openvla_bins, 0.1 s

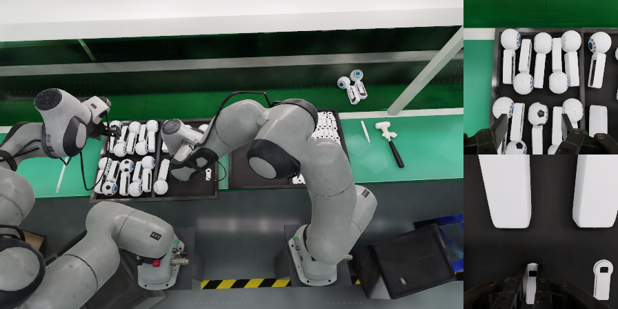R -198 70 1192, 3 47 88, 100 -2 -2, 15. L -475 -66 1018, 0 22 98, 100 -6 1, 68. Camera 1109, -2 -46 -89

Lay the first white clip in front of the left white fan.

128 128 128 128 128 128 104 128 128 128 128 128 128 196
